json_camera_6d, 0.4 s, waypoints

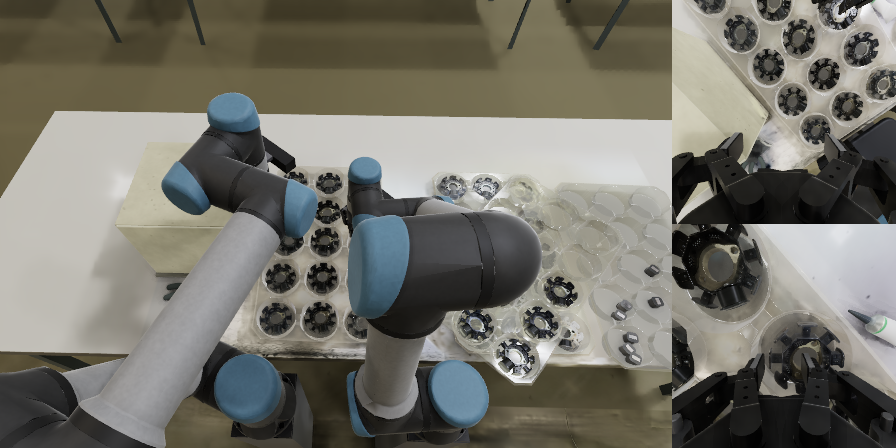R 66 39 1103, 0 56 83, 69 60 -40, 39. L -164 -17 836, -1 55 84, 75 56 -36, 85. Camera 987, 0 -55 -84
{"right": {"position": [0.066, 0.039, 1.103], "rotation": [0.727, -0.570, 0.383, 0.687, 0.604, -0.405], "gripper": 0.039}, "left": {"position": [-0.164, -0.017, 0.836], "rotation": [0.665, -0.621, 0.415, 0.747, 0.560, -0.358], "gripper": 0.085}}

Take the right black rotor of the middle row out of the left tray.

{"right": {"position": [0.066, 0.044, 1.112], "rotation": [0.727, -0.570, 0.382, 0.687, 0.605, -0.404], "gripper": 0.039}, "left": {"position": [-0.164, -0.016, 0.836], "rotation": [0.665, -0.621, 0.415, 0.747, 0.560, -0.358], "gripper": 0.085}}
